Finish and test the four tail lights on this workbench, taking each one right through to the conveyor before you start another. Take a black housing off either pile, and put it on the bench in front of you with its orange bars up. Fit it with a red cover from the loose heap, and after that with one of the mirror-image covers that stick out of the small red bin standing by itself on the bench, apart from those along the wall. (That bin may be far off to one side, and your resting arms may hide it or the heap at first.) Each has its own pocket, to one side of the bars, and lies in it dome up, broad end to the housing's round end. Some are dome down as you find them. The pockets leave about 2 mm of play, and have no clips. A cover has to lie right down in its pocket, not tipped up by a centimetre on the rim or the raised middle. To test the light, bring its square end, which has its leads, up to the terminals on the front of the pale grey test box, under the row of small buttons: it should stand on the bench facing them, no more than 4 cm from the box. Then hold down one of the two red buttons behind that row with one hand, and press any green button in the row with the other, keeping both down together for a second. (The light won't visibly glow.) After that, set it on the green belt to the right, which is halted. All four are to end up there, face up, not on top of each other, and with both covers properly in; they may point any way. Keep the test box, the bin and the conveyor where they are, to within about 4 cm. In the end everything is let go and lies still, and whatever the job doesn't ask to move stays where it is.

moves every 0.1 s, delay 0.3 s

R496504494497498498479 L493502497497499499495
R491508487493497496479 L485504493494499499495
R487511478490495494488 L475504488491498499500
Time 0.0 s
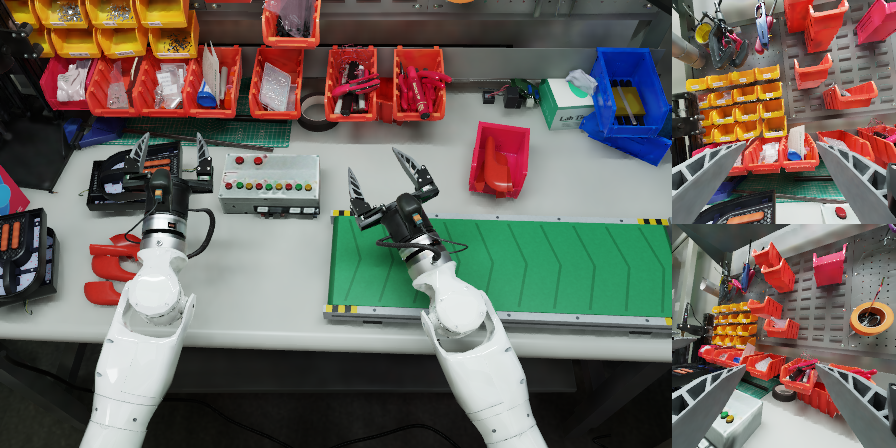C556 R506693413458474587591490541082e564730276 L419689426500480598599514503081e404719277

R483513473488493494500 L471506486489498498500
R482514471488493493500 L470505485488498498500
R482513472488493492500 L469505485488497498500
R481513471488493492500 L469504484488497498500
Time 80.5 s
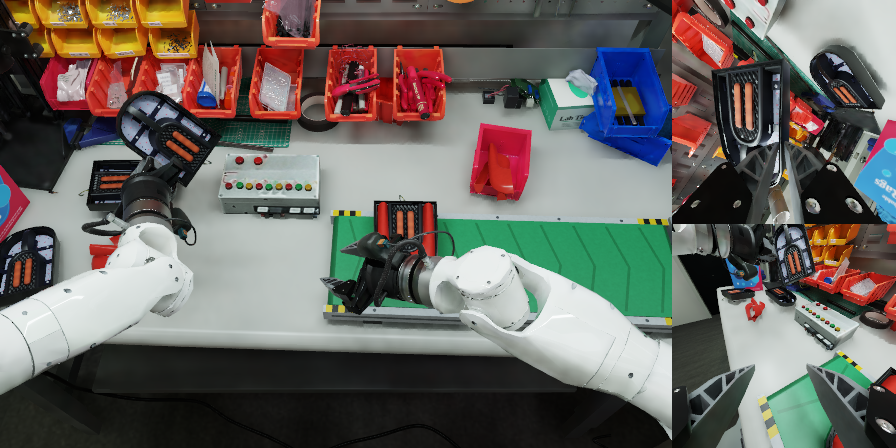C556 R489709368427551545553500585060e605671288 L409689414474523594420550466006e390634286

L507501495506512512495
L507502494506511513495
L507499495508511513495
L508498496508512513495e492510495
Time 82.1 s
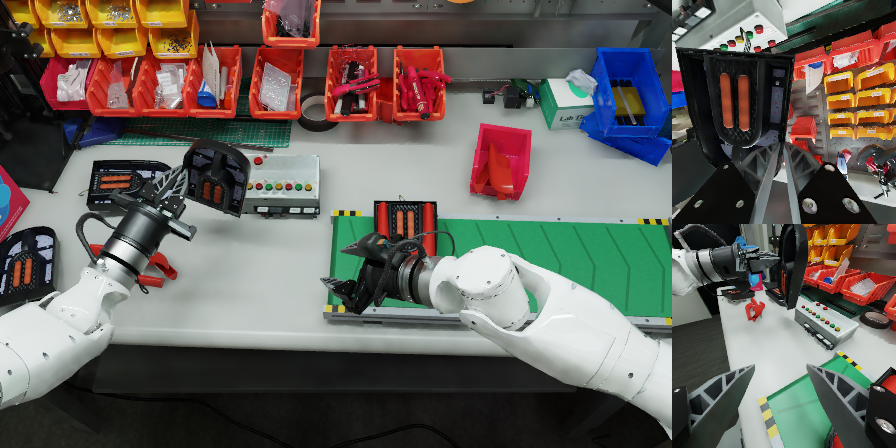C556 R489709368427551545553500585060e605671288 L428687406544490589412474540004e383645281

L506500499503512514497
L507501498503512515497
L507501498503512515497e501504504
L508501498502512515497e501505505
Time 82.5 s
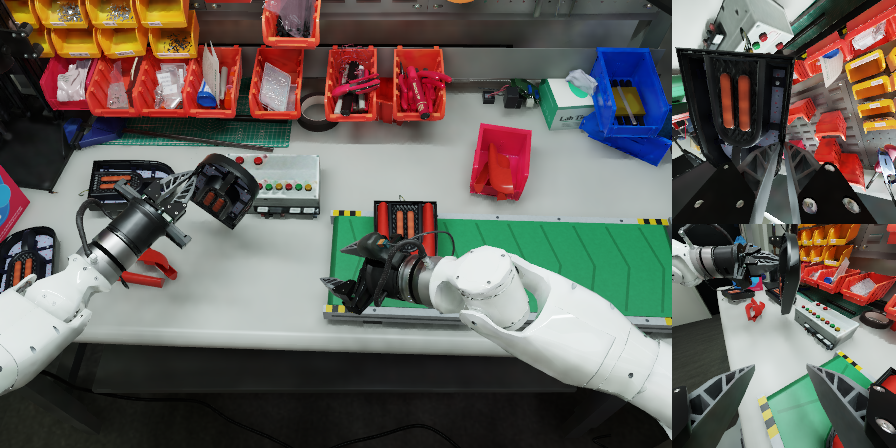C556 R489709368427551545553500585060e605671288 L432689404561497579429455554004e382647281

L506499500502511513497
L507500499503512514497
L508501498503513515497
L507502498502512515497e508501512
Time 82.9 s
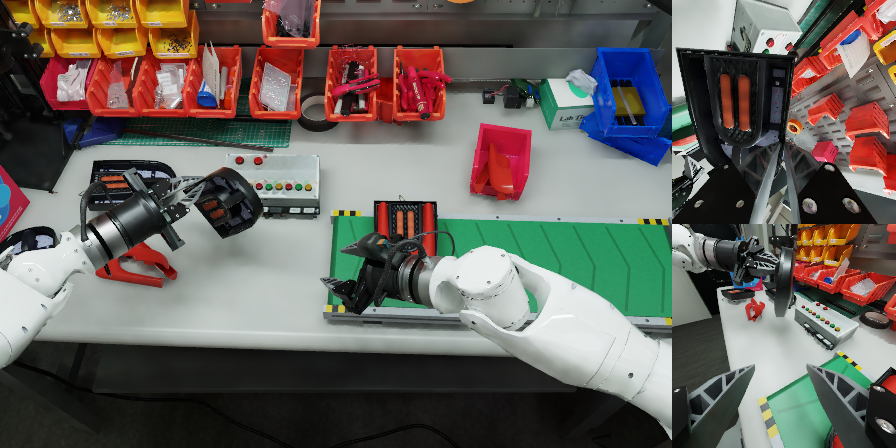C556 R489709368427551545553500585060e605671288 L436692402574511566451441564004e384647284

L508501499503512515497e508503512
L508500500503512514497
L509500499503512514497
L509501499502512514497
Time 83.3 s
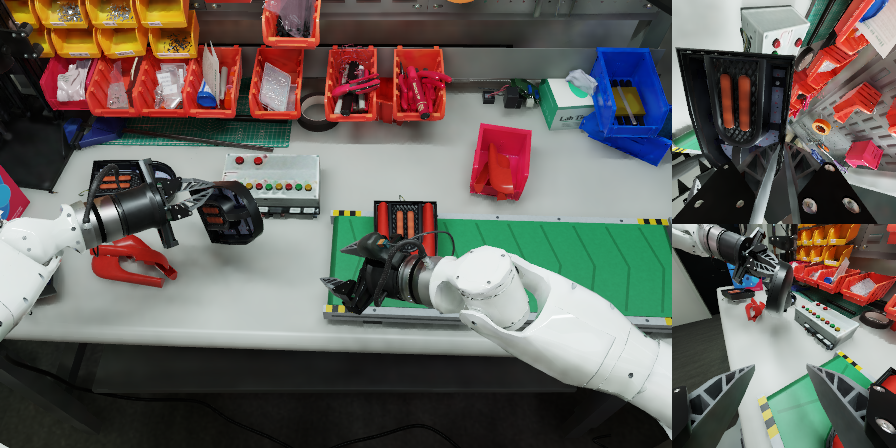C556 R489709368427551545553500585060e605671288 L440694400581527551478432570004e388646290

L509502499502513515497
L509501499503513515497e515504517
L509501499503512514497e514505515
L510499500502511513497
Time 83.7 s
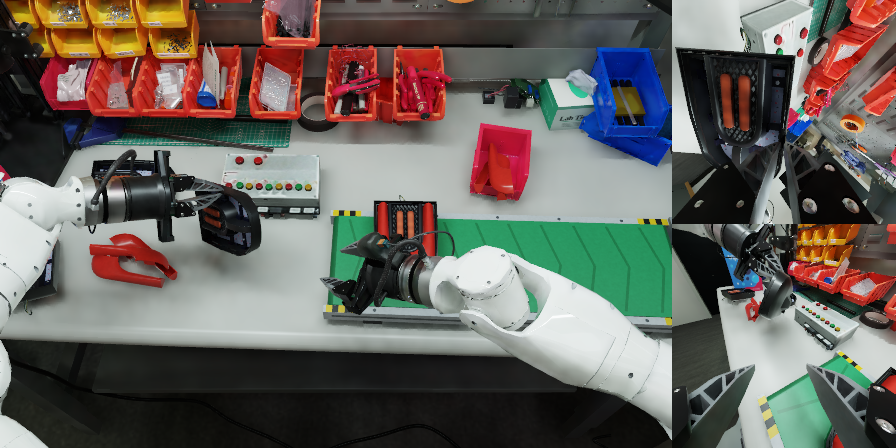C556 R489709368427551545553500585060e605671288 L443696398582544537506429571004e393645296

L510502500502511514497
L508503500502509512497
L505503500502507510497
L504503500501505509497e507502506
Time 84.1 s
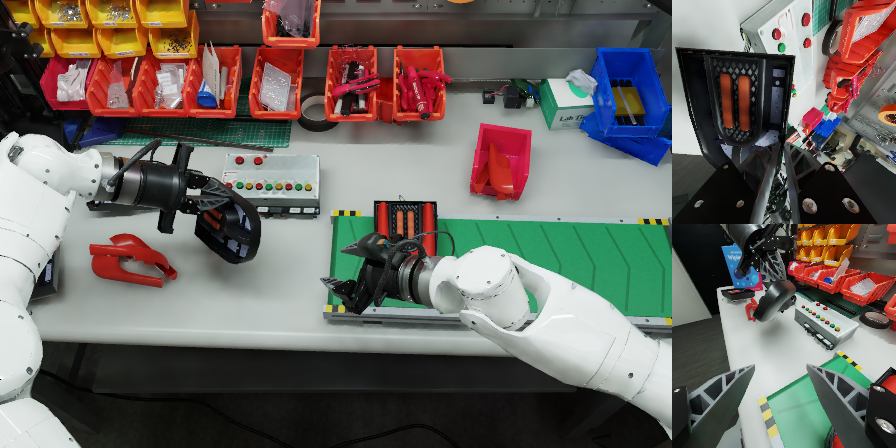C556 R489709368427551545553500585060e605671288 L447699397576561523534433566004e400645303

L504503500501505508497e506502505
L508500500501505506497
L506502500501505508497
L503501500501503505497
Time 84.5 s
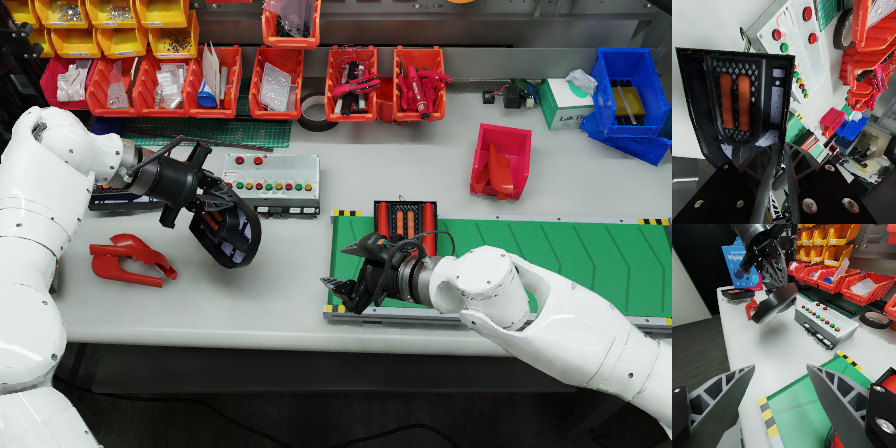C556 R489709368427551545553500585060e605671288 L449701396567572516550439561004e405644307

L500498501
L498498501
L499498501
L499498501
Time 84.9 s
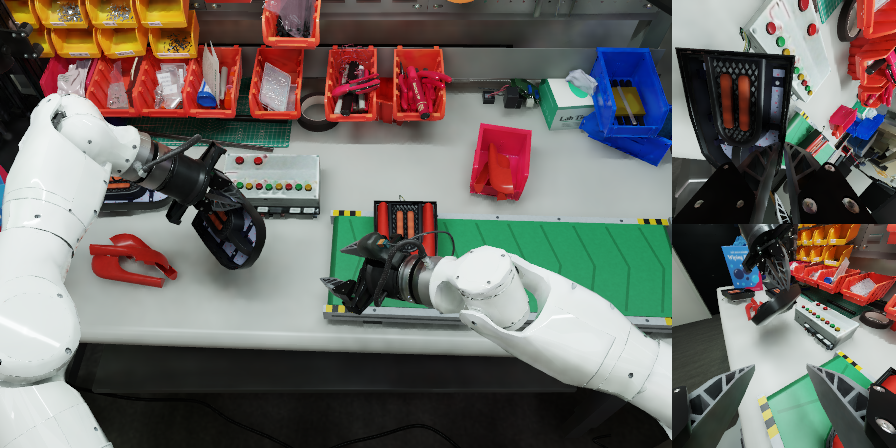C556 R489709368427551545553500585060e605671288 L451702396563577513558443558004e408643309

L499498501
L499498501
hold
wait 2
L502505499501503508497
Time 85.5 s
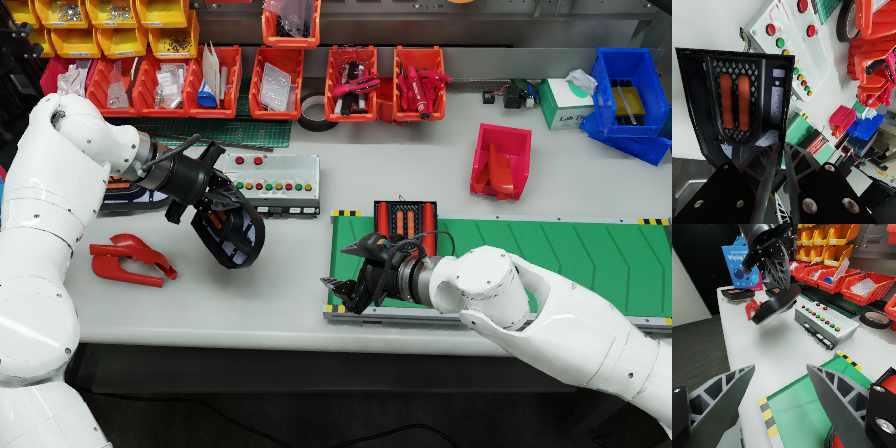C556 R489709368427551545553500585060e605671288 L451702396563577513558443558004e409643309

L506511497501506515497
L513511495500509517497
L512512495500509518497
L509513496501509518497
L511512496501509518497
L511513495500509518497
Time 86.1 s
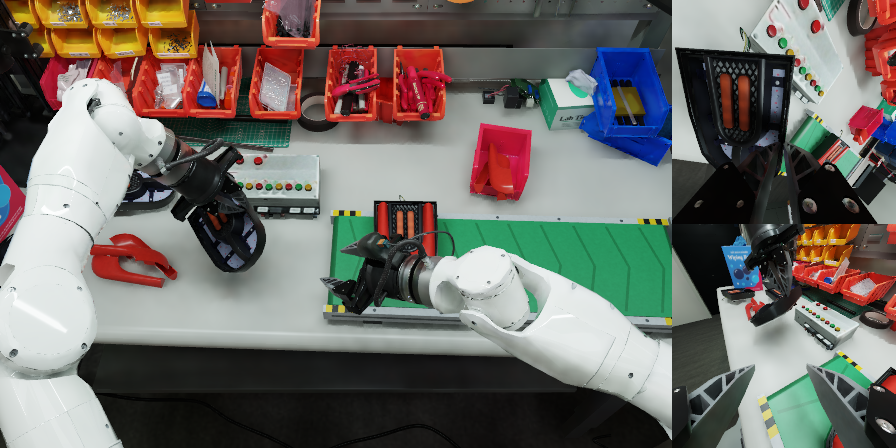C556 R489709368427551545553500585060e605671288 L452706395547588509573455552004e415640310

L511513495500509518497e524497506
L509514495500509518497
L513513495500509517497
L512514494500509518497
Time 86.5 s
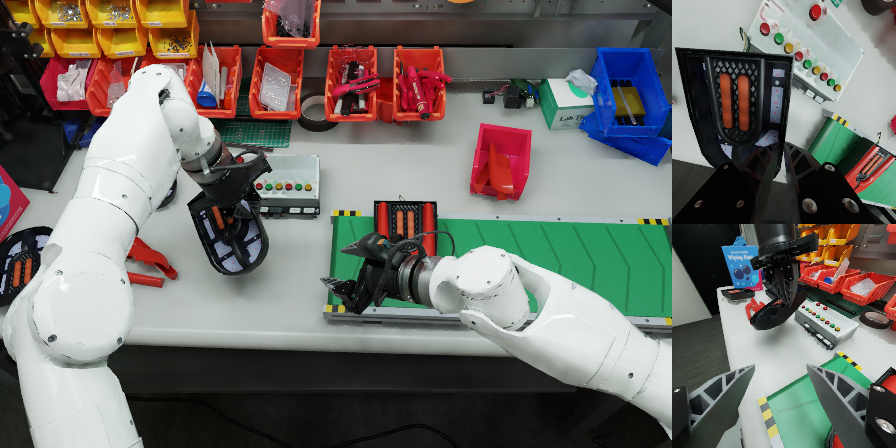C556 R489709368427551545553500585060e605671288 L455711394524597506588476542004e425636313

L508515494500509519497
L508515495500509519497
L509515495500509519497
L509515495500509518497
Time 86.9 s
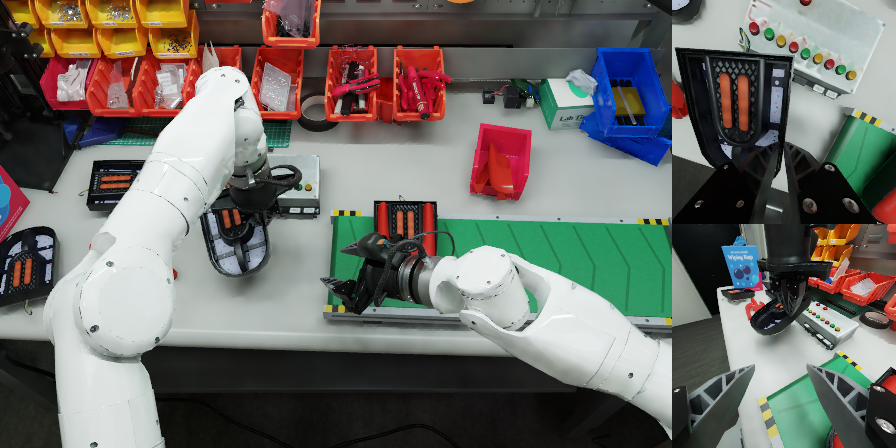C556 R489709368427551545553500585060e605671288 L459715392499600505595499530004e435636315

L507514496501508518497
L507515496501508519497e538508498
L508517495500509519497e541511497
L504517497500506513497
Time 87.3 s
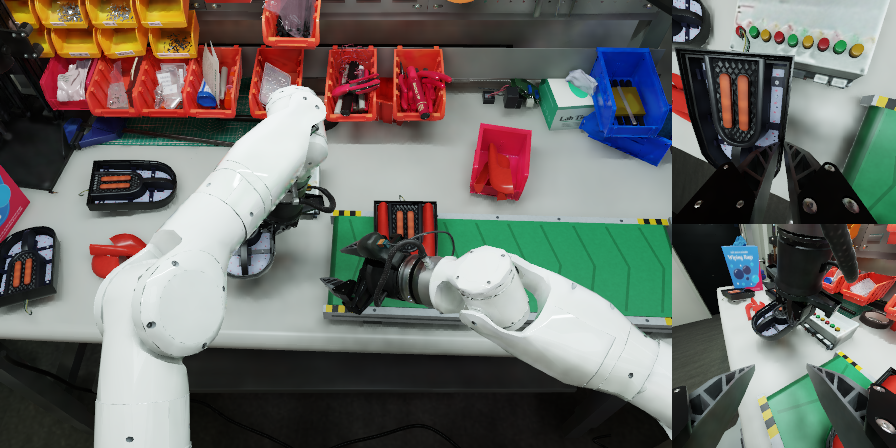C556 R489709368427551545553500585060e605671288 L462720391475597507595524518004e448638316

L500514499500502507497
L498512500501501504497
L500510499501501503497
L500510498500501503497
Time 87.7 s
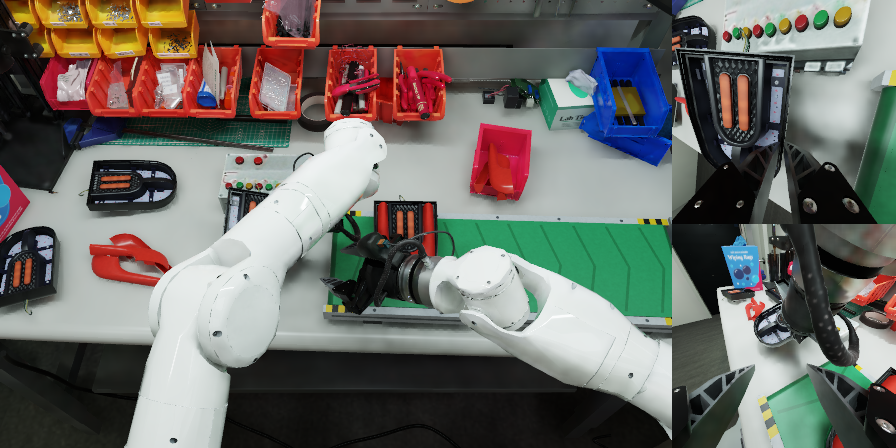C556 R489709368427551545553500585060e605671288 L465727389457590510590542509004e460641316

L499507499
L499507499
L499507500
L499509499
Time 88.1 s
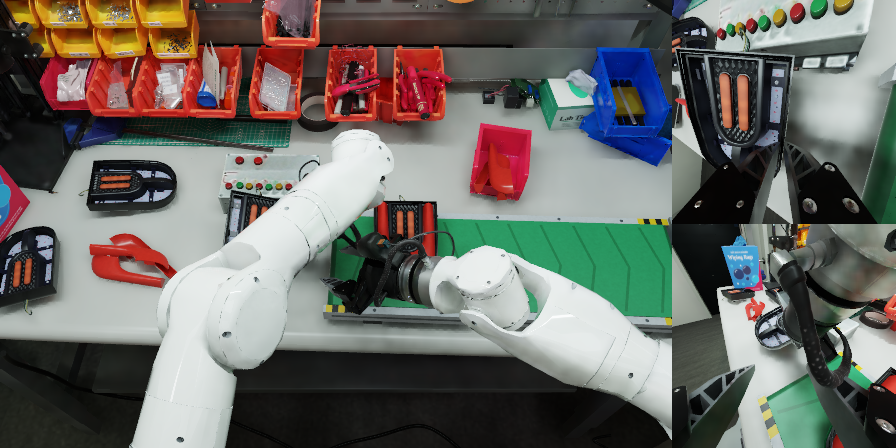C556 R489709368427551545553500585060e605671288 L465730389454588512589545509004e462643316

L499506500
L499502500
hold
hold
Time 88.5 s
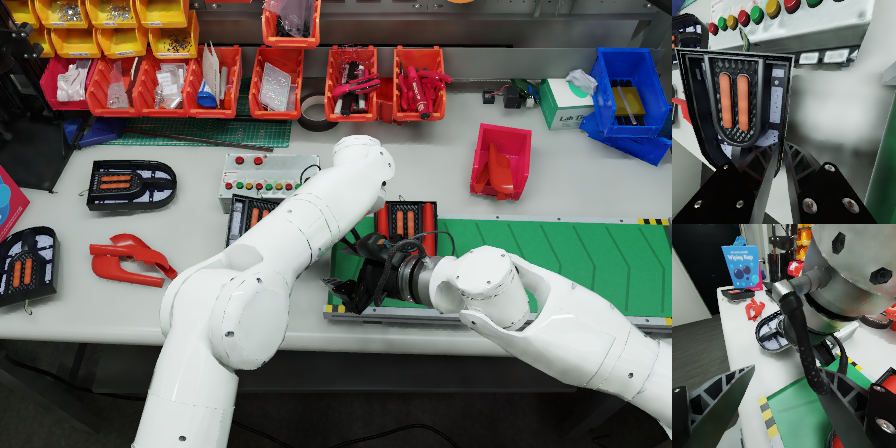C556 R489709368427551545553500585060e605671288 L465732389454588512589545509004e462644316

L499500500498498494497
L500499500496496487497
L499496501496494484497
L500494501496494484497
L500495501496495484497
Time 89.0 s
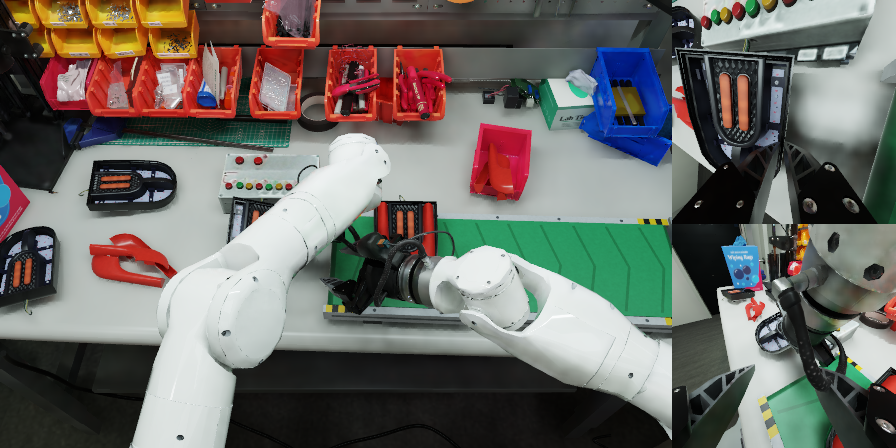C556 R489709368427551545553500585060e605671288 L465733389459591509591540509004e460644317

L500496502496494484497
L500501501498496490497
L499506500499499497497
L502507497
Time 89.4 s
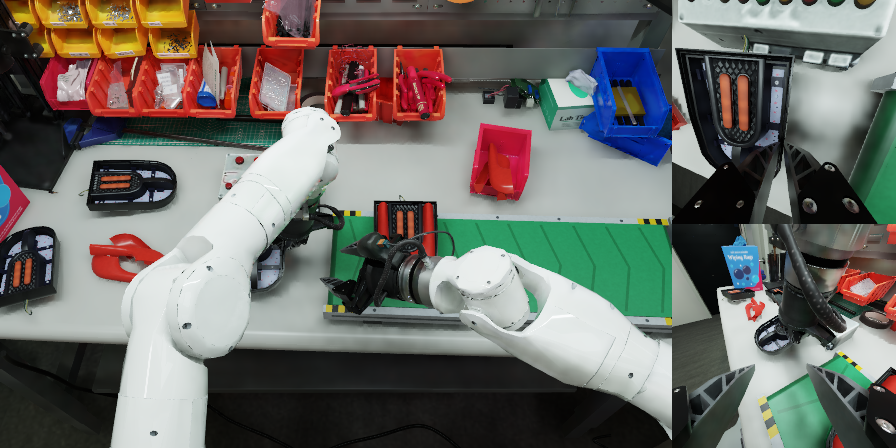C556 R489709368427551545553500585060e605671288 L465731389480598501597519514004e451643318

L501504498
L501502500
hold
hold
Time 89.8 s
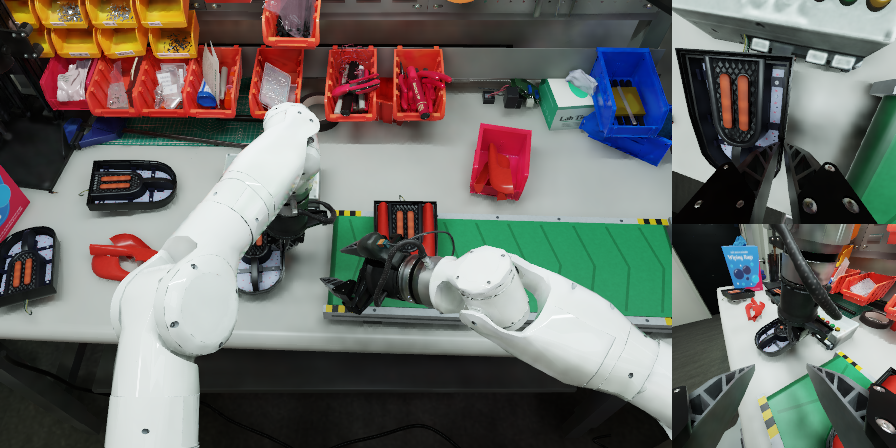C556 R489709368427551545553500585060e605671288 L465732389486599499598514516004e448644319

hold
hold
hold
hold
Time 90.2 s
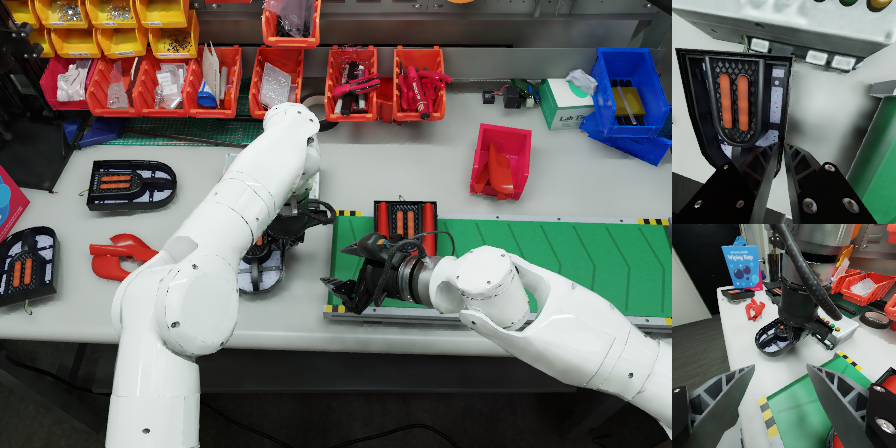C556 R489709368427551545553500585060e605671288 L465733389486599499598514516004e448645319

hold
hold
L500500500500500500519
L500500500500500500519
L501500499500500500515
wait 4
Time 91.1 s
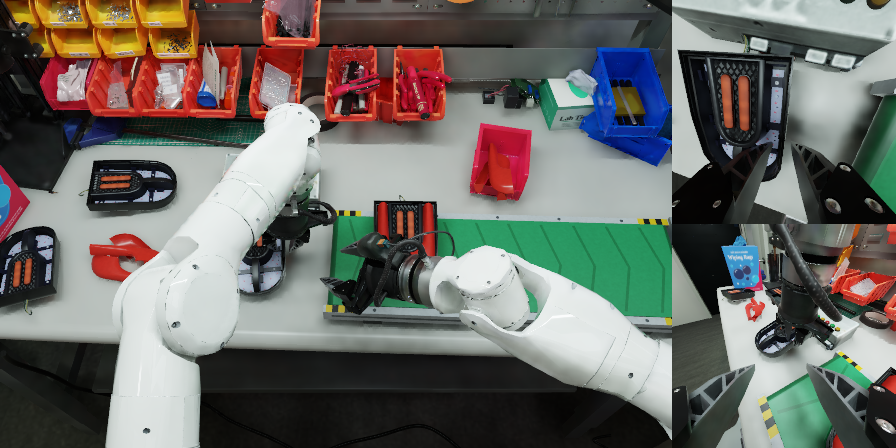C556 R489709368427551545553500585060e605671288 L465733389486599499598514516021e448645319

L501491500
L502483500
L497475501501497499500
L492471500501495497500
L478478498501490495500
